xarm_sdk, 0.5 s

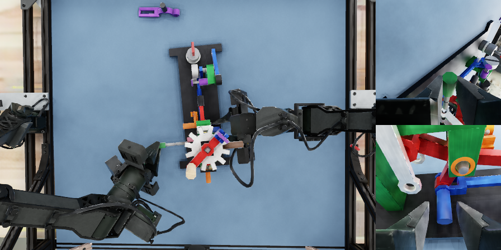R -22 -57 40, -14 85 -50, 99 10 -10, 29. L -69 103 73, 66 -43 -62, 70 6 71, 14. Camera 4 2 697, -2 3 -100, 0 -100 -3
right.set_servo_cartesian([-22.4, -56.7, 40.2, -169.0, -59.2, 86.5])
right.set_gripper_position(304)
left.set_servo_cartesian([-68.9, 102.8, 72.7, 131.0, 20.3, 73.4])
left.set_gripper_position(145)

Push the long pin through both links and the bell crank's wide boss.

right.set_servo_cartesian([-23.1, -55.0, 38.5, -169.0, -59.2, 86.5])
right.set_gripper_position(270)
left.set_servo_cartesian([-68.8, 102.9, 72.6, 131.0, 20.3, 73.4])
left.set_gripper_position(0)
